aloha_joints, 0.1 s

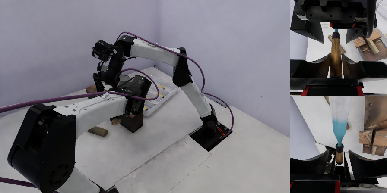R joints 45 128 138 -76 -13 53, 300 85 206, 14 44 -89, -7 -89 -45, 66. L joints -66 79 59 -32 -60 -21, 253 93 189, 92 9 -39, -9 -90 -42, 33. Camera -251 274 633, 65 -47 -60, -59 -81 0
[-1.149, 1.379, 1.029, -0.563, -1.047, -0.368, 0.35, 0.780, 2.226, 2.408, -1.328, -0.219, 0.928, 0.70]

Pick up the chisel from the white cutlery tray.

[-1.163, 1.345, 0.986, -0.566, -1.047, -0.407, 0.00, 0.766, 2.241, 2.510, -1.488, -0.228, 0.916, 0.71]
